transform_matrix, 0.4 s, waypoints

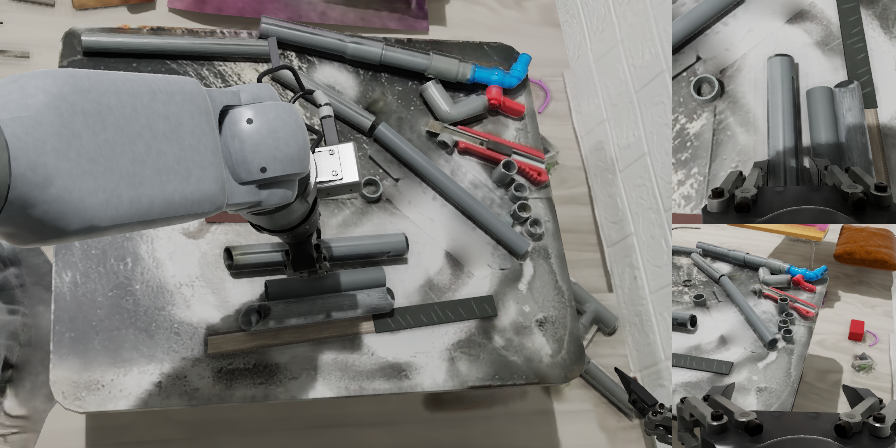R 295 -328 121, 78 22 -59, 27 -96 -1, 97. L 450 -6 17, 2 -38 -93, -100 -6 0, 35. Camera 156 193 863, 35 -24 -90, -10 -97 22
right matrix: 0.567 0.266 0.779 0.295 0.151 -0.964 0.220 -0.328 0.810 -0.007 -0.587 0.121; gripper: 0.097
left matrix: 0.059 -0.998 0.022 0.450 -0.924 -0.063 -0.378 -0.006 0.379 0.002 -0.925 0.017; gripper: 0.035

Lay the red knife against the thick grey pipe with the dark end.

left matrix: 0.062 -0.998 0.023 0.457 -0.923 -0.066 -0.378 -0.001 0.379 0.002 -0.926 0.063; gripper: 0.034
